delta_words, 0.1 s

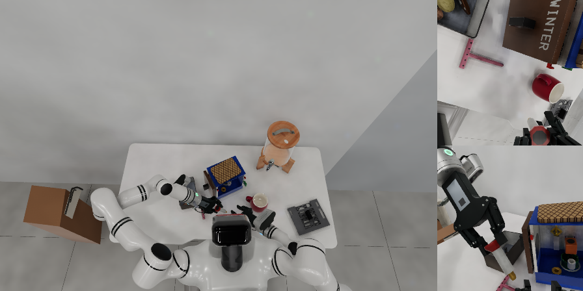R 84 1228 354, -66 47 59, 72 18 67, 33. L -6 1178 350, 63 77 -3, 66 -52 54, 30. Camera 1396, 0 87 50, 100 0 0

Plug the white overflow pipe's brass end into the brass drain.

R left 5 down 7 away 3 tipaway 4 cw 4 tipright 7 open 1 L right 9 down 7 away 10 tipnear 1 cw 1 tipleft 9 close 30
